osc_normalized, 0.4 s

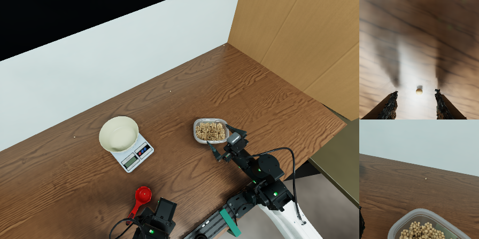R 242 -238 197, 99 9 -7, 10 -97 22, 92. L 102 108 25, 0 -1 -100, 34 -94 0, 26. Camera 138 9 771, 37 -25 -89, -55 -83 1

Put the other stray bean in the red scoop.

[0.000, 0.000, 0.000, 0.000, 0.000, 0.000, -1.00, 0.017, -0.028, -0.058, 0.000, 0.000, 0.000, 0.43]
